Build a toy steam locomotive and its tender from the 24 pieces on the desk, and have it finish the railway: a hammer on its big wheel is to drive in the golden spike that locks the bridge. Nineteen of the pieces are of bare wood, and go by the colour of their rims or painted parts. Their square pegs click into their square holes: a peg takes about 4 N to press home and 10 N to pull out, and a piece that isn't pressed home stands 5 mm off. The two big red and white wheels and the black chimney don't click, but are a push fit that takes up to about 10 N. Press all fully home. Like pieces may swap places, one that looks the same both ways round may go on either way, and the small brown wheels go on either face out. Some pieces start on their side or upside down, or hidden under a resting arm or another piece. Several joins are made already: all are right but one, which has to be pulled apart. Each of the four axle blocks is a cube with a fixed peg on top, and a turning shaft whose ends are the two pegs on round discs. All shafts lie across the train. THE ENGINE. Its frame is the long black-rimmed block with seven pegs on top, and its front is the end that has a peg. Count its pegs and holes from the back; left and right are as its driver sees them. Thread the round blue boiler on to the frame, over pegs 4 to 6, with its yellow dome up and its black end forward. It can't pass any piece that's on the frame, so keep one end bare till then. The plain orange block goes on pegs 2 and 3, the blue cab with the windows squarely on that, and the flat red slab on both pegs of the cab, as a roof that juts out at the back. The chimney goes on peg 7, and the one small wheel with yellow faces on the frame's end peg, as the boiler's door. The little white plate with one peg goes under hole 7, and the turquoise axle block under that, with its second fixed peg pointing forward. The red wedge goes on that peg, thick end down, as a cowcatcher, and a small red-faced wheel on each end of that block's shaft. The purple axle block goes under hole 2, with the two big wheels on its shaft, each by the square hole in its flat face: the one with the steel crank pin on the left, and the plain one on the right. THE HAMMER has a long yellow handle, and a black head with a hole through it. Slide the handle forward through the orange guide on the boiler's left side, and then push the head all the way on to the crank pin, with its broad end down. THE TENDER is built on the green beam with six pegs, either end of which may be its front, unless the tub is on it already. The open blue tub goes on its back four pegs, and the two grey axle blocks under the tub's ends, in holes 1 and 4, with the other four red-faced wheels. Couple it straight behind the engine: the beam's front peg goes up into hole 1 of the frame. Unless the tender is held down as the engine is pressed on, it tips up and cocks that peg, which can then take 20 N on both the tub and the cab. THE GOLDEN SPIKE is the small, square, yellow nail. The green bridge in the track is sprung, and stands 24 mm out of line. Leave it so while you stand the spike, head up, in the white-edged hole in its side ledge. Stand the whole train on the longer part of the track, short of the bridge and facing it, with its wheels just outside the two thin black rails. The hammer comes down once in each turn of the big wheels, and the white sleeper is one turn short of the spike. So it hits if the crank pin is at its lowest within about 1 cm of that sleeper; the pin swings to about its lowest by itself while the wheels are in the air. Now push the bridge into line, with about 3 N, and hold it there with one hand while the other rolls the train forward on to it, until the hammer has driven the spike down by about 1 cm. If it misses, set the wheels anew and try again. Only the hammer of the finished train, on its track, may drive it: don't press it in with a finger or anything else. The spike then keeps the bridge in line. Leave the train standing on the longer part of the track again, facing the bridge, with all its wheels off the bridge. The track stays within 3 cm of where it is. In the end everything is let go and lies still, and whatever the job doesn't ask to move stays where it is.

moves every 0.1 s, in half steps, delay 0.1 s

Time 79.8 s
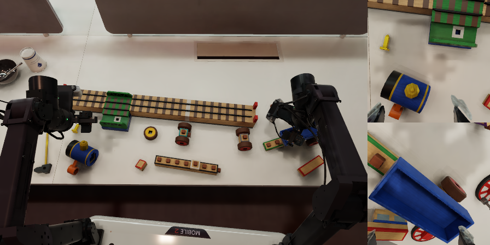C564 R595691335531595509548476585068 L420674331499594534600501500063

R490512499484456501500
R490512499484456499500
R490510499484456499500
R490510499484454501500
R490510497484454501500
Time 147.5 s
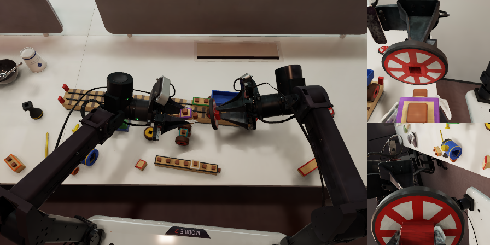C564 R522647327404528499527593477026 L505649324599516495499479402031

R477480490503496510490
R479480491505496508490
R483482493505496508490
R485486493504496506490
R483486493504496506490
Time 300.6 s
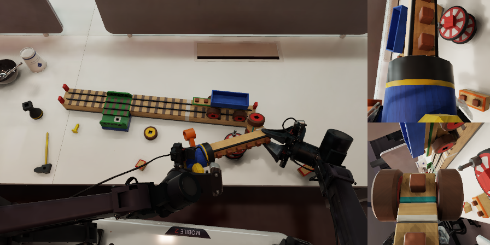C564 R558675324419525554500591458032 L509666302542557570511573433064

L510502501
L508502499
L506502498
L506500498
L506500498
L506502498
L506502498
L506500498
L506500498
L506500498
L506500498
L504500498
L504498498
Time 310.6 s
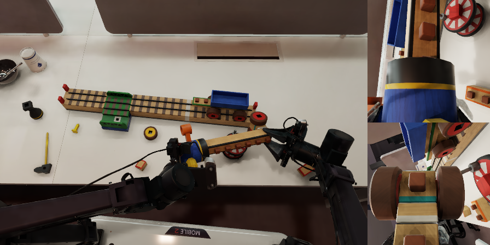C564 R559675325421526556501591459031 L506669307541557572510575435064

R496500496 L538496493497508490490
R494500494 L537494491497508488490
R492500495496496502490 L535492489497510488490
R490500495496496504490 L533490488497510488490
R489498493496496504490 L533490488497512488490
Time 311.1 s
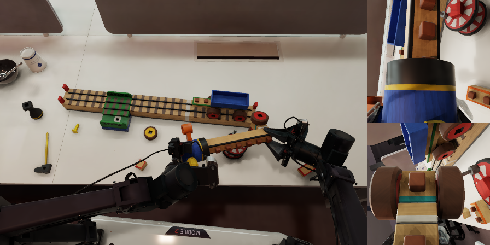C564 R560675325422526557501592460031 L506670308539557573510576435064

R489498493496496504490 L533490488497512488490
R489500493496496504490 L533490488495512486490
R489500493496494504490 L533490488495512486490
R489500493496494504490 L535490485495512488490
R489500493496494504490 L535490485495512488490
R489498493496494504490 L533490488495512486490
R489498493496494504490 L533490488497512486490
R489500493496494504490 L533490486497512486490
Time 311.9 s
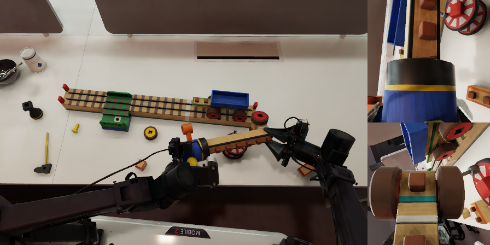C564 R560675325422526557502591460031 L506670308539557573510576435064

R489500493496496504490 L533490488497512486490
R489500493496496504490 L533490488497512486490
R490500495496496504490 L527492490497510490490
R489500493496494504490 L521492490497508492490
R489500493496496504490 L516494493498506494490
R489500493496496504490 L510496495500504496490
R490500495496494504490 L506498498500502498490
R490498495496496504490 L502498500
R489498493496496504490
R492498495496496504490 L504498500
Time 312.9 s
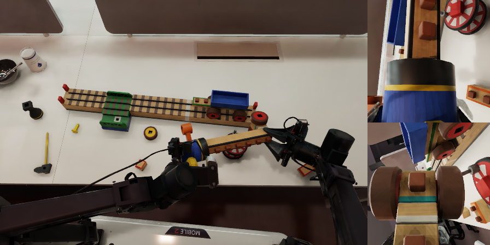C564 R560675325421526556502591459031 L506670308539557572510575435064

R494500494498496504490 L506498500
R494500494498496504490 L506500498
R494500494 L508500497
R494500496 L508498499
R494500496 L508498499
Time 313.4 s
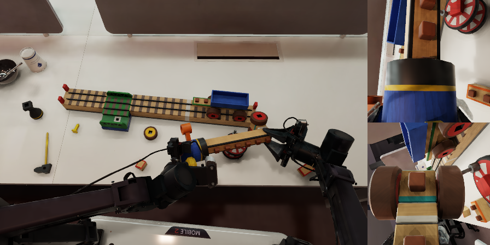C564 R560675325421526556501591459031 L505670308539557572510575435064

R494498496 L508498497
R494500496 L508498497
R496500496 L508498497
R496498496 L508498497
R494498496 L508498497
R494500496 L508498497
R496500496 L508498497
R496498496 L508498497
R494500496 L508498499
R494500496 L508500499502506496490
R496500496 L508500501504508496490
R496500496 L510500501504510496490
R496500496 L514500501502508496490
R496500496 L518498501502506498490
R496500496 L524498498502506498490
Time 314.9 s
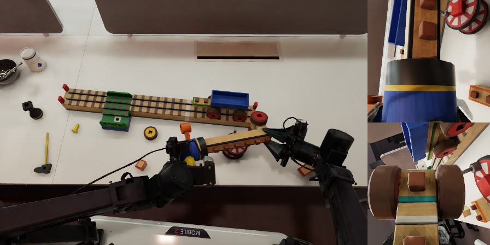C564 R559675325421525556502592460032 L505670309540556573510576436064

R496500496 L528496500502506496490
R496502496494498504490 L526492496500508496490
R494502494494498504490 L526488494500510494490
R494502494494498504490 L525488490500510494490
R494502494494496504490 L527490486500510494490
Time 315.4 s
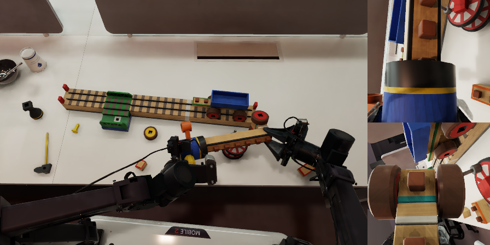C564 R560675325421525556502592461032 L505671310538556574509577437064

R494502494494496504490 L525494486499510492490
R494502494494498504490 L525496486497510492490
R494504494494498504490 L525498490497510492490
R494504494494498504490 L525500492497510492490
R494504494494498504490 L524498494497510492490
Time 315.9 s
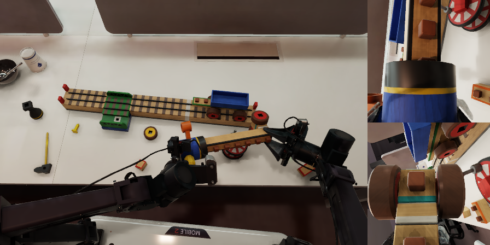C564 R560675325421525556502592461032 L505671310537555574509577437064

R494502494494498504490 L524496496497510492490
R494502494494498504490 L524492496497510492490
R494502496494498502490 L526488494499510492490
R494502496494498502490 L525488490499510492490
R494502494494498502490 L527486488499510492490
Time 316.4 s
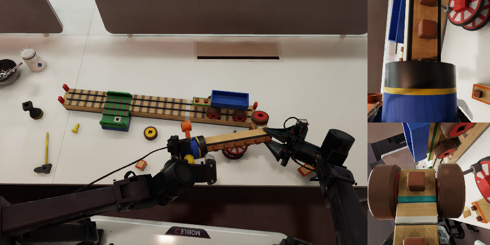C564 R560675325421525556501592461032 L505671310538556574509577437064

R494502494494498502490 L531488490499510492490
R494504496494498502490 L537490491499510492490
R494504496494498504490 L541494491499510492490
R492504495494496504490 L539492489497512490490
R489504493492496505490 L539490485497514488490
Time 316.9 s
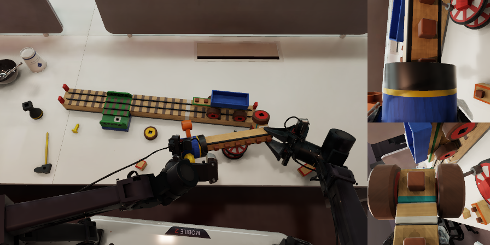C564 R560674325422525557502592462032 L505671311535556575509578438064

R489504493492496505490 L539490483497514488490
R489506493492496505490 L539490483497514488490
R489506493492496505490 L537490485497514488490
R489504493492496505490 L539488485497516488490
R489504493492496505490 L539488483497516488490
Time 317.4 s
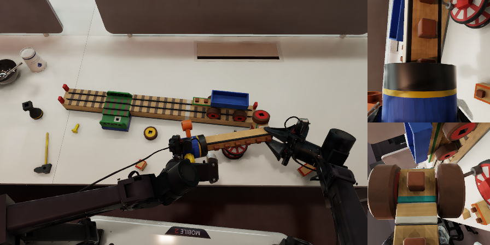C564 R560674325422525557502592462032 L505672311535556575509578438064

R489504493492496507490 L539488483497516488490
R489506493492496507490 L539488483497516488490
R489504493492496505490 L539488483497516488490
R489504493492496505490 L539488483497516488490
R489504493492496505490 L539488483497516488490
R489504493492496505490 L539488483497516488490
R489506493492496505490 L500500500500500500490
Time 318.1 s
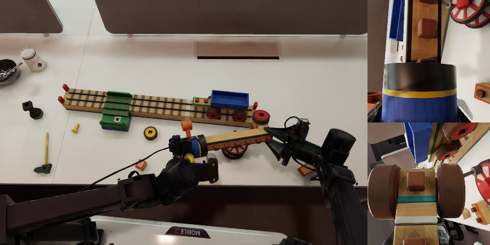C564 R560674325422525557502592462032 L505672311535556576509578438064

R489506493492496505490
R489504493492496505490
R492504495494498504490 L508496497
R494504494494498504490 L508496497
R494504496494498504490 L510496497
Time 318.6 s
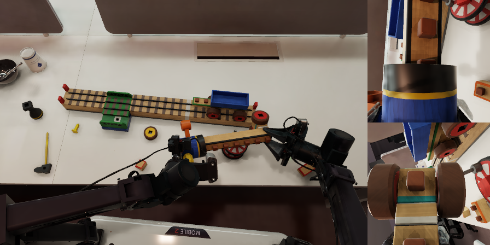C564 R559675325421525556502592461032 L504672312533556576509578438064

R496504496494498504490 L512496497
R496504496494498504490 L512496497
R496504496494500504490 L512496497
R496504496494500502490 L512496497
R496504498494500502490 L512496497500504496490
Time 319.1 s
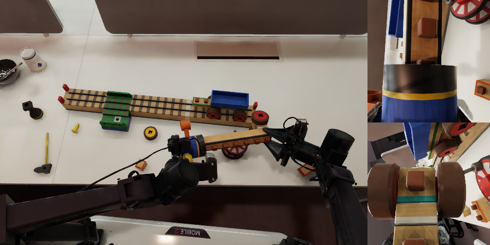C564 R559674324420525555502592461032 L504672312533556576509578438064

R498504498492500503490 L514494495500504496490
R498504498494500502490 L514494495500504496490
R498504498494500502490 L514496495500504496490
R498504498494500502490 L514496495500504496490
R498504498494500502490 L514494497500504496490
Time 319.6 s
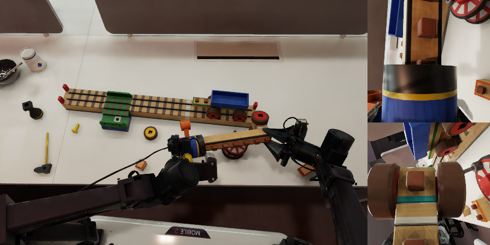C564 R559674324420525555502592461032 L504672312533556576509578438064

R498504498494500502490 L514494495500504496490
R498504498494500502490 L514494495500504496490
R498504498494500502490 L514494495500506496490
R498504498494500502490 L514494495500506496490
R498504498494500502490 L514494495500506496490
R498504498494500502490 L514496495500506496490
R498504498494500502490 L514496495500506496490
R498504498494500502490 L514494495500506496490
R498504498494500502490 L514494495500506496490
R498504498494500502490 L514496497504506496490
R498504498494500502490 L514496499506506496490
R498504498494500502490 L514496499508508497490
R498504498492500505490 L512494499510508497490
R498506498492500505490 L516494499508508497490
R498506498490500505490 L522494498506508500490
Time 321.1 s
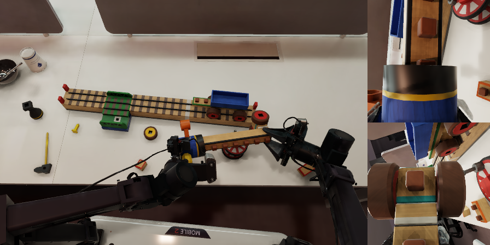C564 R559674324420524555503593463032 L504673312534553578509580441064

R498508498490500505490 L526492498504506500490
R498508496488500505490 L530492498502508498490
R496508496488500505490 L528488496502510498490
R496508496488500505490 L525484492500510496490
R496510494488500505490 L527486488500512496490
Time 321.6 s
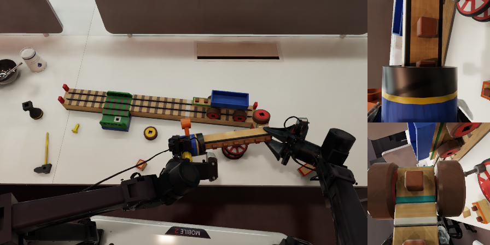C564 R560674325420524556503593463032 L504673314531553579508581442064

R496510494490500505490 L527490486500512494490
R496510496490500505490 L527494486500512494490
R496510496490500505490 L527496486500512494490
R496510496490500503490 L527496488499512492490
R496510496490500503490 L527498490499512492490
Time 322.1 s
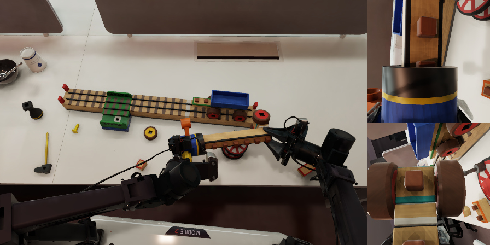C564 R559674325420524555502593463032 L504673313530553579508581442064

R496510496490500505490 L528496494500512494490
R496508496490502505490 L528492496500512494490
R496508496490502505490 L528490494500512494490
R496508496488500503490 L527486492499512492490
R496508498488500503490 L527484490499512492490
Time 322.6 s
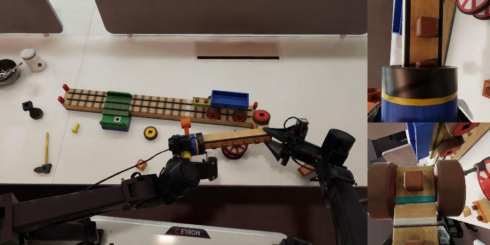C564 R559674324420524555502593463032 L504673314530553579508582443064

R496510498490500503490 L529484488499512492490
R496512496490502505490 L533488488500512494490
R496512496490502503490 L539490487500512494490
R496510498490500503490 L545492489499512492490
R496510496488500503490 L543490487497514490490
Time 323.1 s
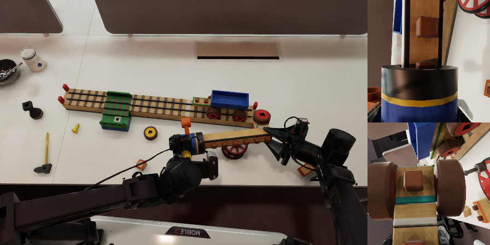C564 R560673325420524556502593463032 L504673315528553580508582443064

R494510496488500503490 L541490483497516488490
R494512494488500505490 L541490481497516488490
R494512496490500505490 L541488483497516488490
R494512496488500505490 L541488483497516488490
R494510496488500505490 L541488481497516488490
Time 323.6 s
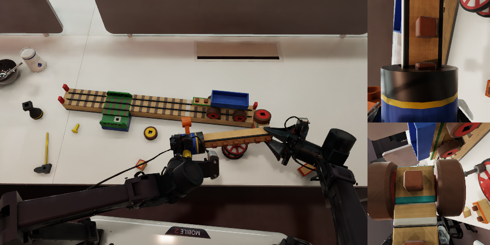C564 R560674325421524556502593463032 L504673315527553581507582444064

R494510494488500505490 L541488481497516488490
R494510494488500505490 L541488483497516488490
R494510496488500505490 L541488483497516488490
R494510496488500505490 L541488481497516488490
R494510494488500505490 L541488481497516488490
R494510494488500505490 L541488481497516488490
R494510496488500505490 L541488483497516488490
R494510496488500505490 L500500500500500500490
R494510494488500505490
R494510496488500505490 L504498498
R496510496490500503490 L508496497
R498510498490500503490 L508496497
R498510498490502503490 L510496497
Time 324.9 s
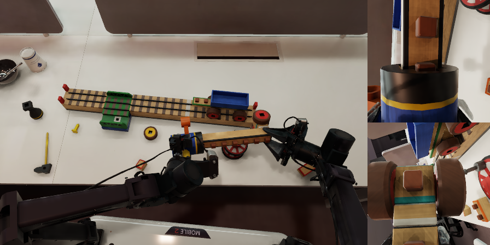C564 R559674324420524555502593462032 L503674315526553581507582444064

R498510500490502503490 L510496497
R498510500490502503490 L510496497
R502504502496502500490 L512496495
R502500502502502500490 L512496495
L512496495
R504502504 L512496495
R504504504 L514496495500506496490
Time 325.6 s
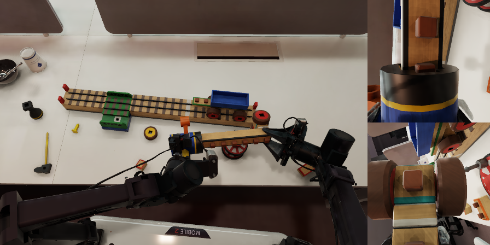C564 R559673324419523554502593463032 L503674316525553581507583444064

R504504506 L516496495500506496490
R504504506 L516498493498506496490
R506506506496504498490 L516498493498506496490
R506506506496504498490 L516498493498506496490
R506506506496504498490 L516498493498506496490
R506506506496504498490 L516498493498506496490
R504506506496504498490 L516498493500506496490
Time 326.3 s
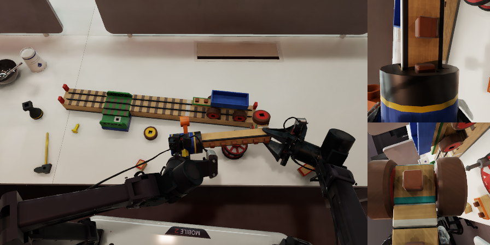C564 R558673324419522554502593464032 L503674316525553581507583444064

R506506506496504498490 L516498493498506496490
R506508506496506498490 L516496493498506496490
R506508506498506498490 L516498493500506496490
R506508506496506498490 L514496497496508496490
R507506508496506496490 L514496501494508496490
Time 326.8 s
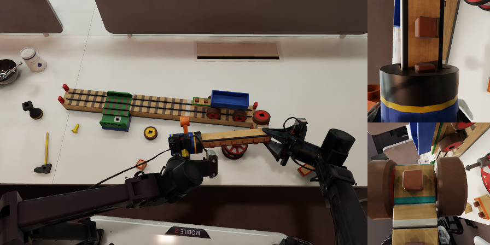C564 R558673324419522554502593464032 L503674316525553581507583444064

R506506506496504496490 L512496503492508499490
R507506508498504496490 L512494505494508498490
R507508508500504496490 L510494503492508497490
R507508508500506496490 L510494505492508497490
R509506509502506496490 L508494505492508497490
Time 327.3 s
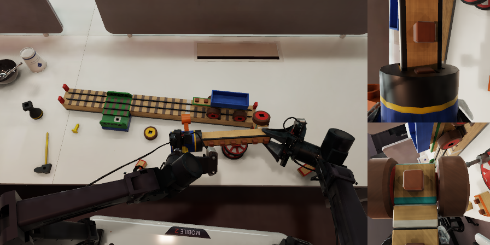C564 R558673323418522552501592462032 L503674317526556578503581441064

R511506511502508494490 L506496506492506499490
R513506513503508492490 L500498506492504501490
R515506513503510492490 L496500506492504503490
R515506513503510492490 L492502503
R513506513501510492490 L490502501
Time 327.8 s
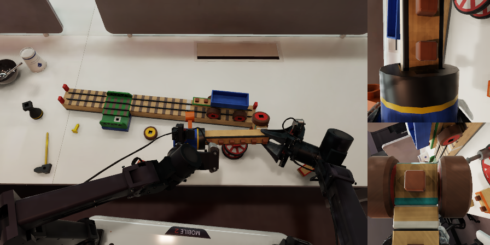C564 R557673323417522551500592461032 L505673319531560574501577436064

R511506511502508494490 L490502499
R511506511502508494490 L490502499
R509506509502506494490 L492502499
R509504509502506494490 L492502499
R509504509502506494490 L492502499
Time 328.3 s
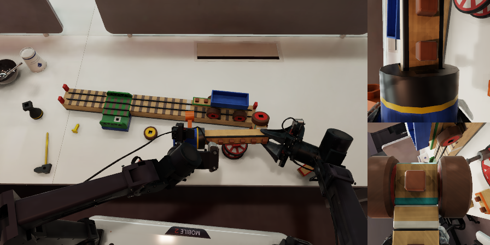C564 R557673323417522551500592461032 L505673319531560573501577436064

R509504509502506494490 L494504498
R509504507502506496490 L494502500
R509504507502506496490 L494502500
R509504507502504496490 L494502500
R508504505 L494502500
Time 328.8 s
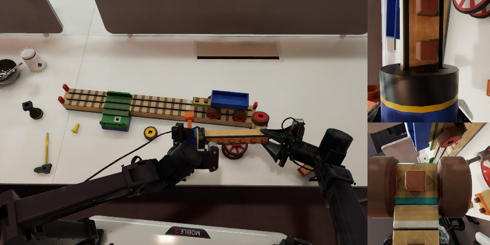C564 R557673323418523552501592461032 L505673319531561573501576436064

R506502506 L494502500
R506502506 L494500500
R506502504 L494500502
R504502504 L494500502
R504502502 L494500502
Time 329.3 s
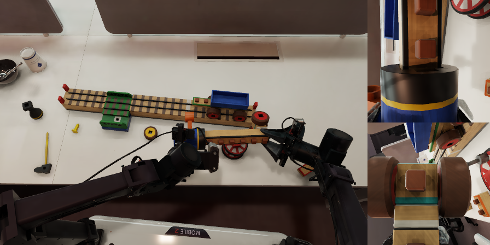C564 R557673323418523552502592462031 L505673318532561572501576435064

R504500502 L494500502
R504500502 L494500502
L494500504
L502500504
L512500505
L510500505
L512500505
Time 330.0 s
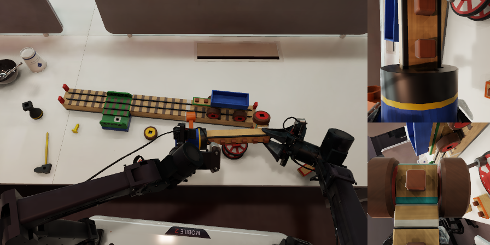C564 R558674324419524554502592462032 L506673319531562572501576435064

R494498496 L514500505
R492498497 L518498505
R490496495 L522498502
R489494493502494504490 L526496502
R489494491502494504490 L532494500502502494490
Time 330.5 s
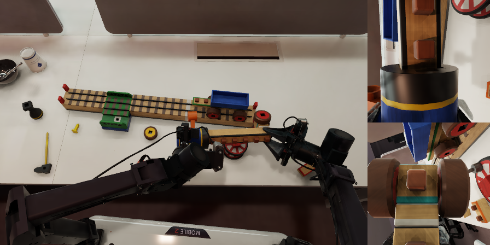C564 R559674325421526556502592461032 L507674319527562573499576436064

R487494491500492504490 L532494498499504492490
R487496491500492504490 L530496496499504490490
R489496491498494504490 L528496496499506490490
R489496491500494504490 L528494496499506490490
R491496491500494504490 L528494496499506490490
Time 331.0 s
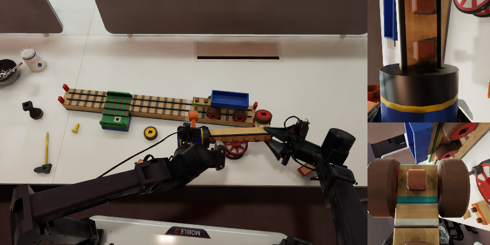C564 R560674325422526557502592462032 L508674320525562574500577436064

R491496491500494504490 L528494496499506490490
R491496491500494504490 L528494496499506490490
R489496491498494506490 L526494496499506490490
R489496491498494506490 L524492496499506490490
R489496491498494506490 L522492494499506490490
R489496491498494506490 L522492494497506490490
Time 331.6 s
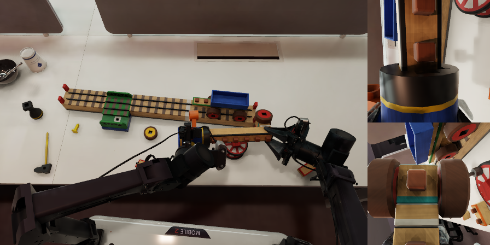C564 R560674325421525557502593462032 L509674320526561575500577436064

R496498494 L508496497
L496500502
L494500502
L494500502
L494500502
L494500502
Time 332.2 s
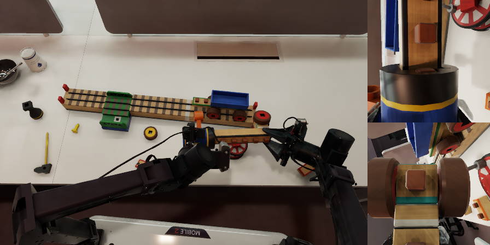C564 R559674324420524555501592462032 L512673319530561573501576435064

L496500502
L496500502
L496500502
L496502500
L496502500
L506500502
L518500503
L538502503
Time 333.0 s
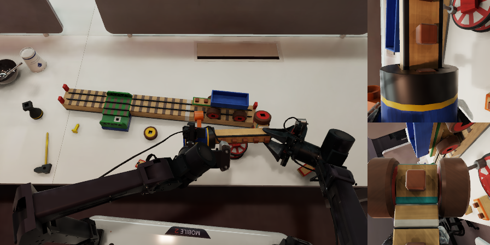C564 R559674324419523555501592462032 L513673319531562573501576435064

L552502504
L558502504
R500502504 L556504504
R500502504 L556502504
R502502504 L554502504
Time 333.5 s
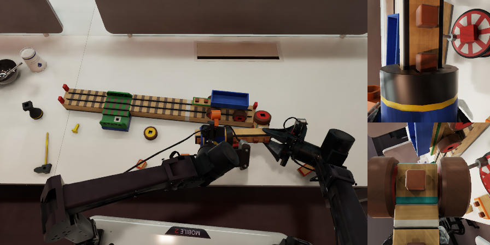C564 R559673324419523554501593462032 L526673320531562572501576435064

R502502502 L554502502
L550502502
L534502502
L526502502
L522502500
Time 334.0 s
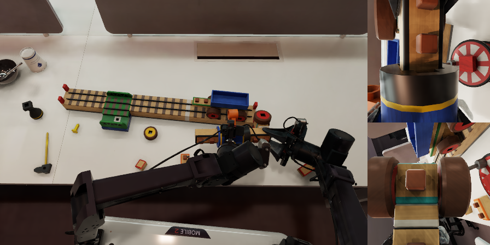C564 R559673324419523554501593462032 L539673321531562572501576435064

L520500501
L514500501
L512502501
L506502502
L506502502
